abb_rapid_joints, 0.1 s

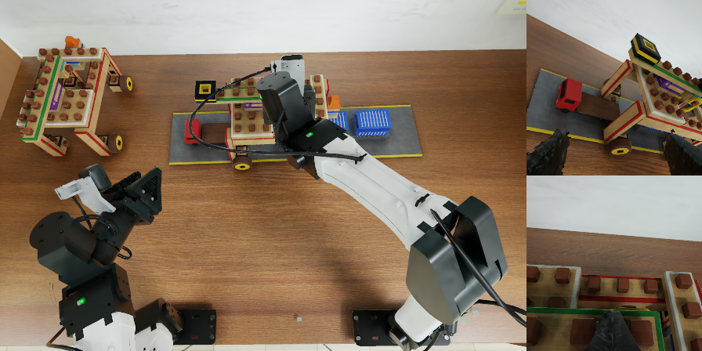R joints 35 108 83 -9 31 15, 480 -9 214, 87 -1 -48, 2 -100 7, 0. L joints 27 37 26 -8 42 -21, 272 264 236, 93 -27 -25, -9 -83 55, 60. Camera 60 36 785, 36 1 -93, 0 -100 -1
T_ROB_R: MoveAbsJ [35.4,107.8,82.9,-9.5,31.4,15.3], vmax, fine, tool0;
T_ROB_R: g_MoveTo 0.0;
T_ROB_L: MoveAbsJ [27.0,37.1,25.5,-8.0,41.9,-21.4], vmax, fine, tool0;
T_ROB_L: g_MoveTo 59.7;

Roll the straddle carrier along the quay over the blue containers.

T_ROB_R: MoveAbsJ [32.0,105.4,79.6,-8.7,28.1,12.3], vmax, fine, tool0;
T_ROB_L: g_MoveTo 60.2;
